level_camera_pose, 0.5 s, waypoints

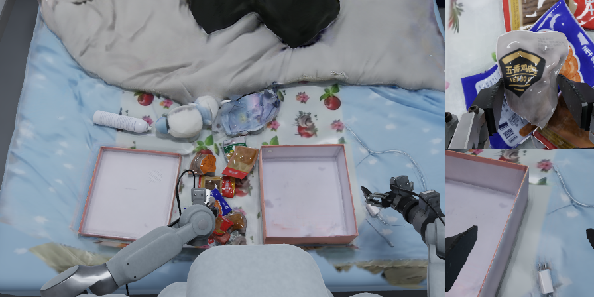R 458 1153 388, -21 70 68, 96 1 29, 100. L -71 1324 348, 0 94 33, 100 0 -2, 50. Camera 1365, -1 92 40, 100 1 0
R615788347479570568596501529100 L482831337500594533600500498050

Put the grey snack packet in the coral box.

L493803341506593535599500483045
